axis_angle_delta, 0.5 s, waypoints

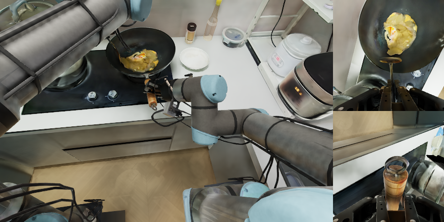R 438 -16 182, 50 55 -67, 9 73 68, 32. L 651 135 295, 23 18 -95, -90 -32 -28, 10. Camera 34 4 742, 48 -12 -87, -14 -99 6

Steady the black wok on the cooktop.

right position: 0.0 0.0 0.0; rotation: -0.62 0.59 0.51 0.1; gripper: 0.0
left position: 5.5 1.2 -6.4; rotation: -0.80 -0.01 -0.60 27.8; gripper: 0.0
